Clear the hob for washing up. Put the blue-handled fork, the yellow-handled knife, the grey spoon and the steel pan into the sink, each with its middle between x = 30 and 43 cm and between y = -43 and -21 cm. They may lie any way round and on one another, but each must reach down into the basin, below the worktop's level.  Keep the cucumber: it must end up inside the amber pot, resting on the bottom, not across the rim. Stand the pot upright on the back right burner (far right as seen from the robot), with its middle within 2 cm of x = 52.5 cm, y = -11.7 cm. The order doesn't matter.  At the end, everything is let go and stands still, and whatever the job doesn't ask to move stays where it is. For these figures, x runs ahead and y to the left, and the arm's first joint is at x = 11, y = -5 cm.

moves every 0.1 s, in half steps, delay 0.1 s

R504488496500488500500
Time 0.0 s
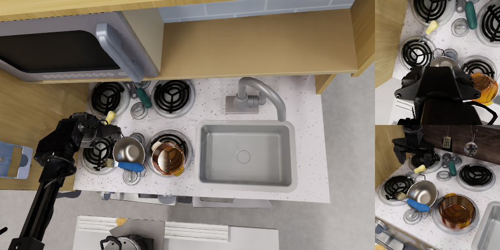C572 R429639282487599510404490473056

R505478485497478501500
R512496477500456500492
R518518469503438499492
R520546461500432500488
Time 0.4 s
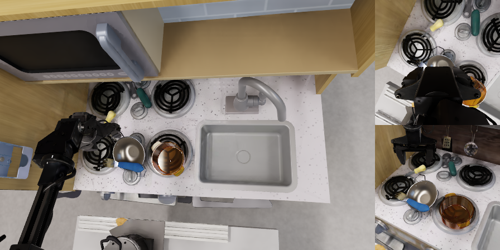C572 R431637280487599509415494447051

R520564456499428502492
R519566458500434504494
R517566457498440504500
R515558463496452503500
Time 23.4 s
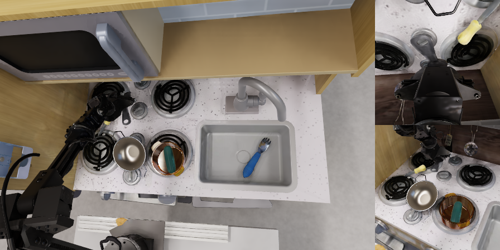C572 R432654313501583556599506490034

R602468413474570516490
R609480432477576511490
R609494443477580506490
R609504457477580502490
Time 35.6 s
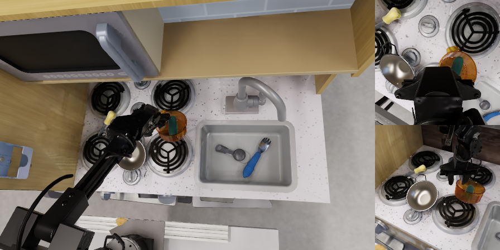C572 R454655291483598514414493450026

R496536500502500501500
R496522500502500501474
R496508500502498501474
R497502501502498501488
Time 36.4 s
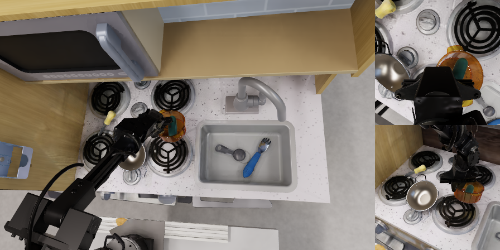C572 R454661291483597514414492449006

R501460507503500499496
R502470505
R501482507
R501492503
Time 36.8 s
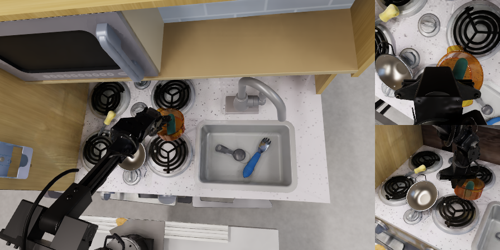C572 R454658291482597516414493449006

R502494501
R501492503
R501492503
R501494503
hold
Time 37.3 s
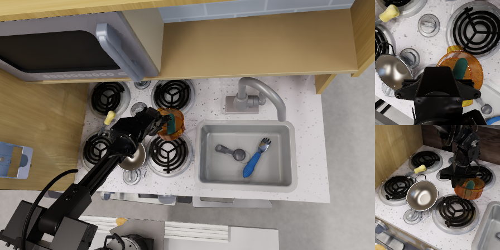C572 R454658291483597516414493449006

hold
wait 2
R499494511513500500496
R499488520526500502496
R498494557534496504496
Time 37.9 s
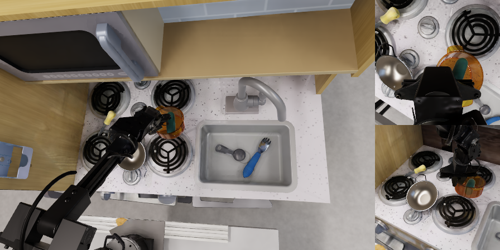C572 R454656293482596521414495448006

R498504589538494504496
R500520588522492505496
R499532573505492503496
R496534547501494503496
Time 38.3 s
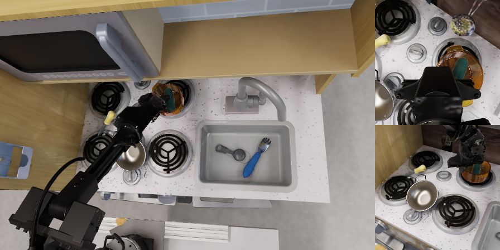C572 R454656309479589540417505445006

R495534522
R498522508499498502522
R499510502500498500522
R499504502502498501515
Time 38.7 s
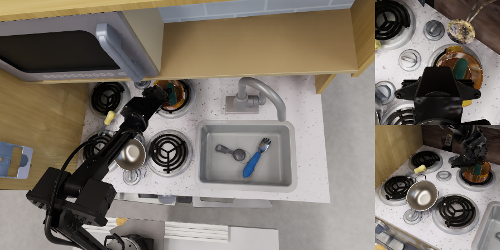C572 R453660313477589539418504443018

R499506502
R500506500
R502504501
R500504500
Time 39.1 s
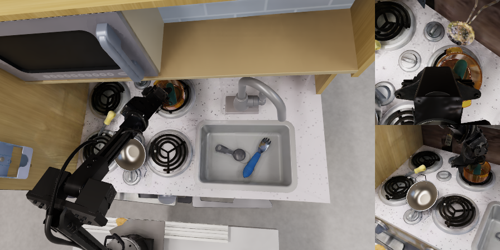C572 R453660314477589539418504443026

hold
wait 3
R505484494
R506466488
R506466479
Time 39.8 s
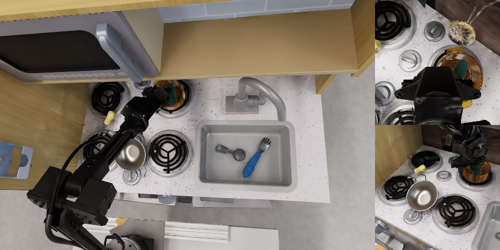C572 R453659314476589540419504442026

R505472473
R504488466
R505496464496504498500
R491496451493512501500
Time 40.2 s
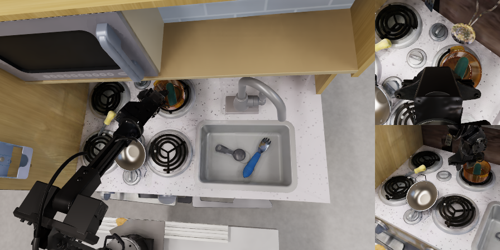C572 R452655309476589540419504442026

R476496436487520503500
R464496452483528503500
R453496474480534503500
R442500491481532502500
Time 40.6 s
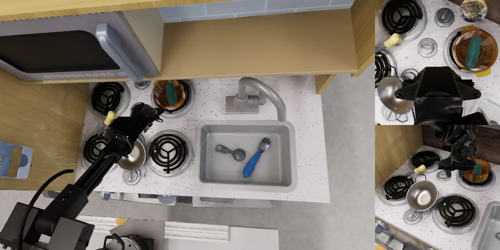C572 R448655299479592533409494459026

R440502499481532502500
R440500503482532500505
R439502505482534500505
R435506505480536499500
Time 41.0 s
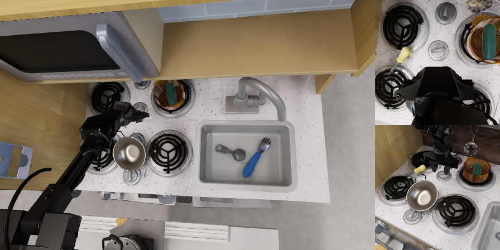C572 R437655299486595527401489488029

R433508504479538498500
R433508504479538496500
R436510503480538495500
R445512503485534495500
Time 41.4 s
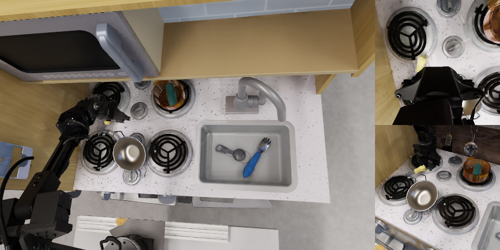C572 R425656300492598516403489522030

R451512504487528495500
R466512501491518495505
R478514500496512496505
R489508499497506496500
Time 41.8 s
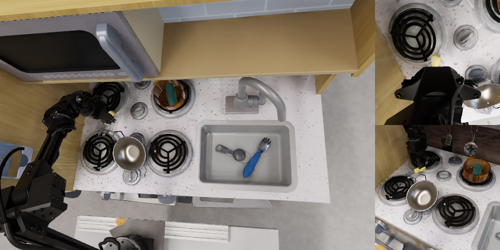C572 R416659301496599509409492540033

R498504499
hold
hold
R501512498
R499526497
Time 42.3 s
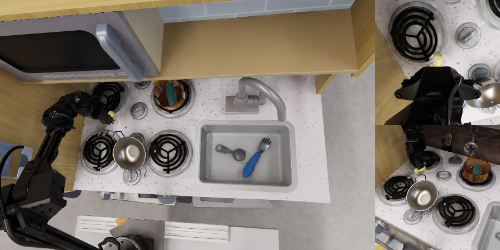C572 R415660302496600508409493541034

R499536497500502500500
R496538498
R497532496
R498526495
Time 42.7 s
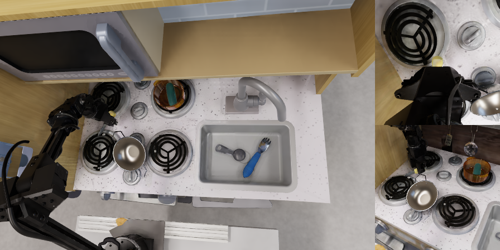C572 R415665302497600508409494541034

R497514496498502499466
R499506497500502500466
R500502500500502500481
R498502499500502500484
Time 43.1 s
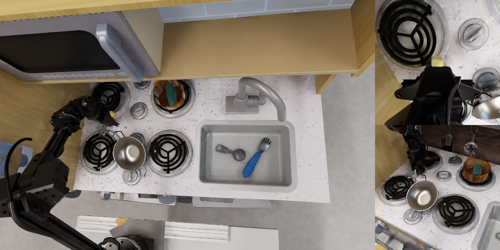C572 R415668301497600507409494542017

R499502497500502500484
R501502498500502500484
R504476502
R507452504
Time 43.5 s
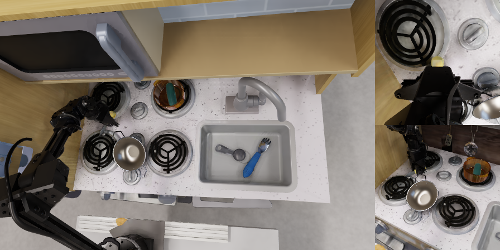C572 R415668301497600507409494542017

R510446507
R510450507
R506470505
R504484504
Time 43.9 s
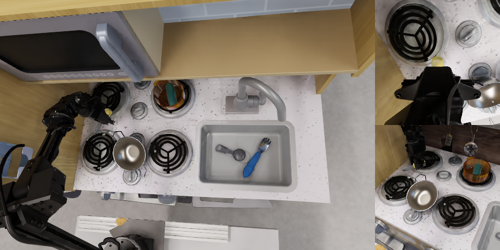C572 R415660301497600507409494542017

R505494503
R505494503
R505494503
R505494503
R504494502
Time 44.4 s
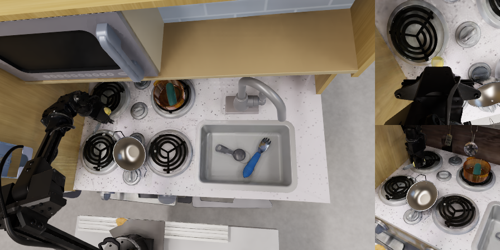C572 R415660301497600507409494542017

R504496502
hold
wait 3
R516490490501500498490
R529480483501504498490
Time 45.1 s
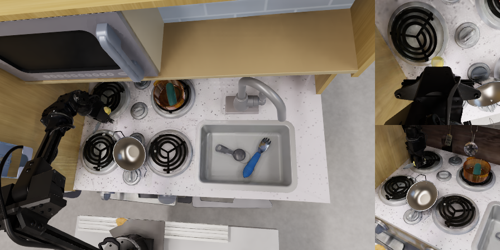C572 R415658302497600508409494542017

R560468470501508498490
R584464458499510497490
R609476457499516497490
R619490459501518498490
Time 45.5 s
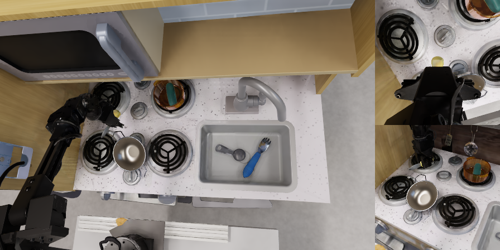C572 R428652296499600509411495546013

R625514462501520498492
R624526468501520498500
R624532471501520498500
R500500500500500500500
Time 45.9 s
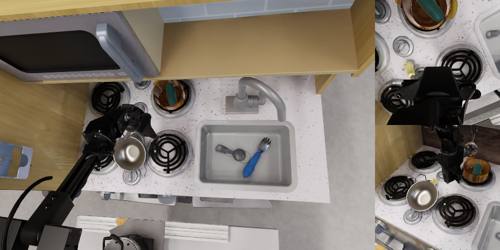C572 R453654289502600508416497554000

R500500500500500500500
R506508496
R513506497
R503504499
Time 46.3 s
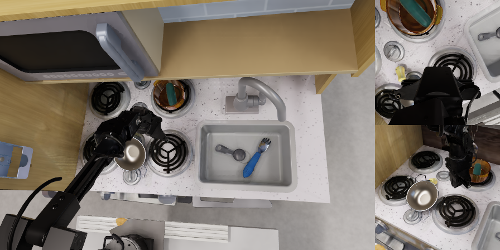C572 R456654288502600508416498555000

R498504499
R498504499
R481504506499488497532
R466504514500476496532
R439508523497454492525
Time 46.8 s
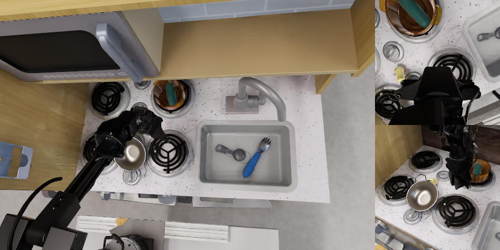C572 R456655288503600508415498553019

R411510534496438489508
R402516533493434492505
R404522530488434492500
R429532516479450494500
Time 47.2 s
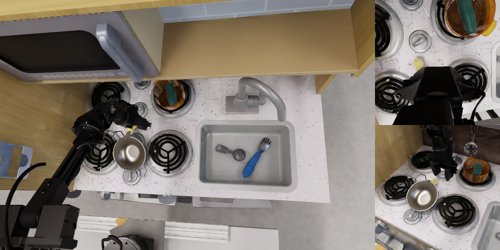C572 R441656295506599508401505515036

R450540506474464498500
R473536500478480500500
R487530495484492501500
R490516497491496500500
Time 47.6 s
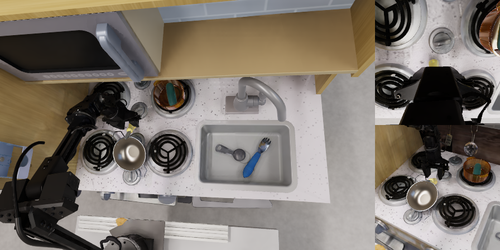C572 R434663297509600495401508491037

R490506497
R492502498
R492502498
R492502498
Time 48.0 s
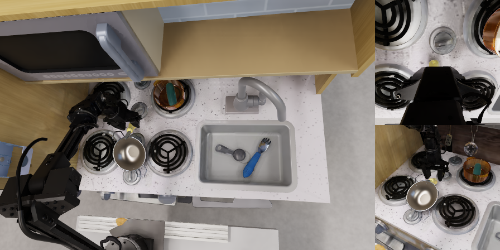C572 R434664297509599493401508491037

R492502498
R495502497
R496500498
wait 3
R504516497
R506532496
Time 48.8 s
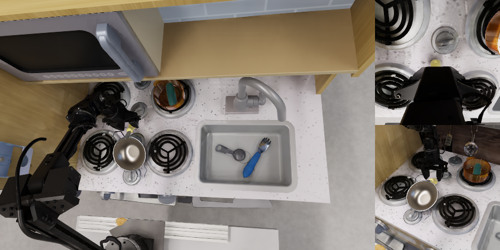C572 R433664296509599492401508490037

R506536496
R508532497
R507518499503500499463
R506506501503500499463
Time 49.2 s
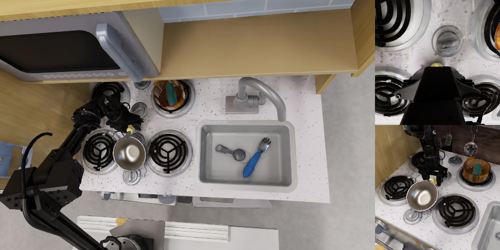C572 R433670296509599491401508489030

R504502500503500499478
R504500502503500499480
R505500503502502501480
R506502501502502501480
R498482504
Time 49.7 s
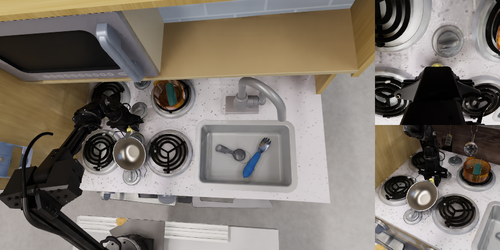C572 R433670296509599492401508489021

R491462504
R491458504
R494460504502500501490
R494476504
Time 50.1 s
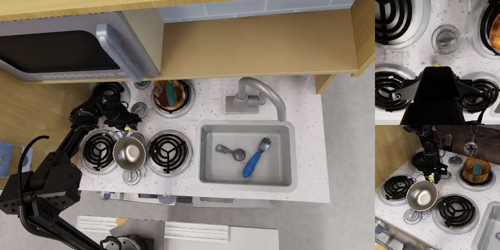C572 R433666296509599492401508489021

R495488502
R495494502
R495494502
R496494503
R497494501
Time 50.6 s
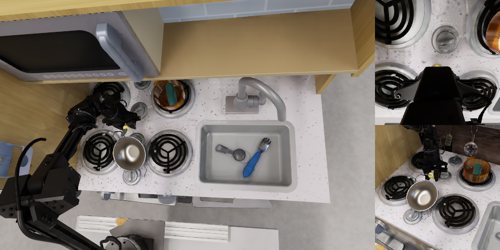C572 R433664296509599493401508489021

R496496500
hold
hold
hold
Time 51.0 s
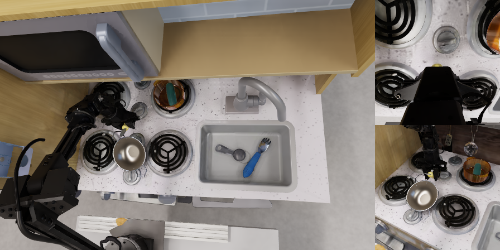C572 R432664296509599493401508489021

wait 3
R517492493501508498490
R533484488503516495490
R570482482505534489490
R602486471505550485490
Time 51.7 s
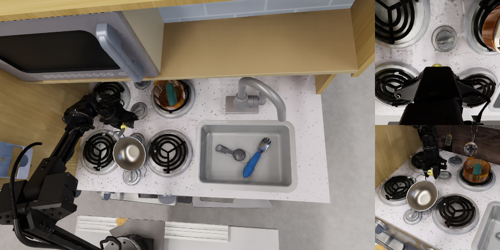C572 R433661296508600495401508492021

R627490470508560479490
R633496471511562479490
R635502472514562480490
R636504470514564480490
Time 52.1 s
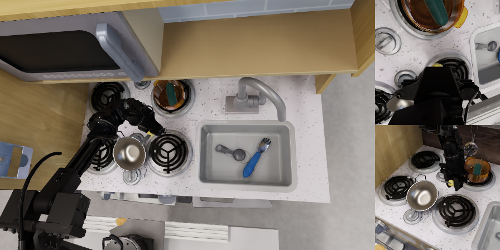C572 R457659289520598493409521536021

R636506470516564481490
R636506470517562480490
R633510467519562480490
R632516466520560483490
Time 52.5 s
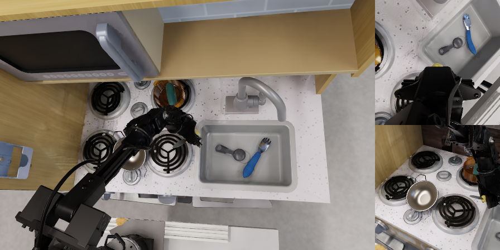C572 R483659284531595494437525574021

R632526466520558483490
R632538466521558481490
R621558465520554483490
R612572465521548486490
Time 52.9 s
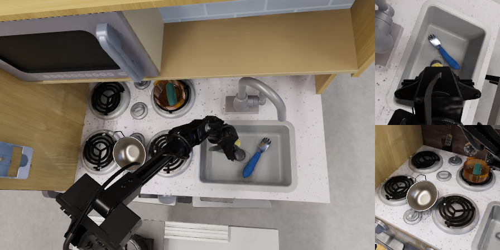C572 R508664280541591495476516596021

R592582468516540490490
R578584470513534491490
R559578476512526495490
R544570480508518497490
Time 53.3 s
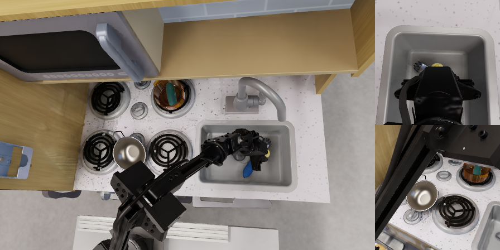C572 R526678276547588494504504600021

R530550484506512496490
R520536488504508497490
R512520490503504499514
R505512494502500501514
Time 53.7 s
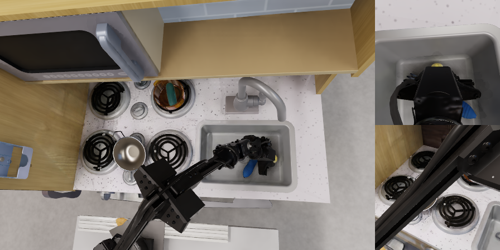C572 R531686274549587494512501599022

R503508495502500501511
R503508495
R503508495
R503508495
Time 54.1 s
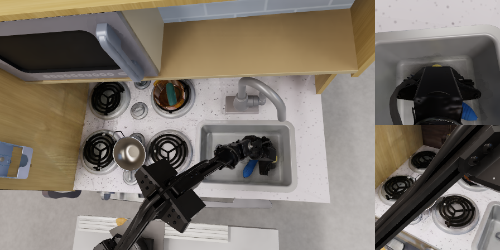C572 R531686274549587494512500599033

R501506494
R501506494
R501506494
R500504496
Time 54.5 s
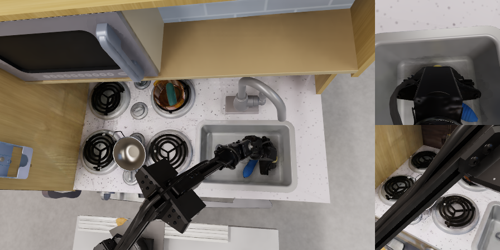C572 R531686274550587495511499599033

hold
R500502496
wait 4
R488484501496494504500
R479468503494486508500
R454442506489472512500
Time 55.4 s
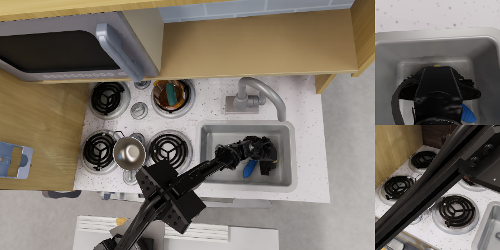C572 R530686274548588495508501600033

R439416514487460513500
R427406519487450516500
R413410525487442521500
R400418525488434523500
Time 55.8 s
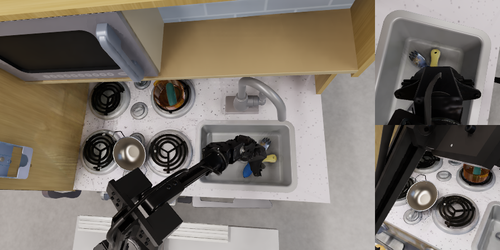C572 R519674273536593498478511597033

R393422524490428524500
R385430523493422523500
R380436524496418525500
R374440523501414525496
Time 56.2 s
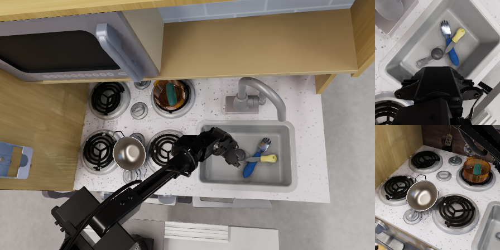C572 R498661276518598503431510572033

R373444521505412525500
R372454518511414523500
R371464515515412523500
R371480511517416520500
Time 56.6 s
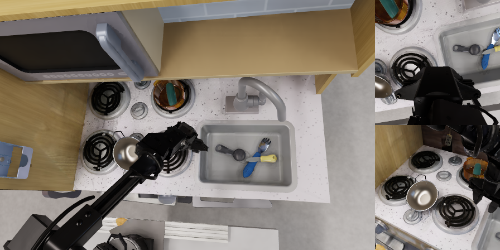C572 R475653279496599511402494518030

R374494510520422517500
R392508506520434514500
R411516502517448511500
R436514501512464506500
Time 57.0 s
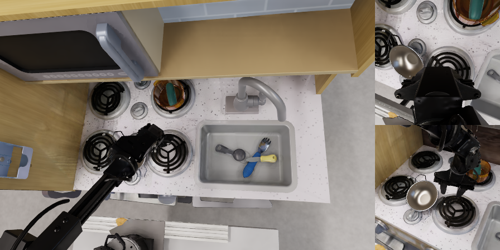C572 R453654280477596515407483469030

R455512500509474505500
R473504500505484503500
R483498498502492501500
R488496501502494501500
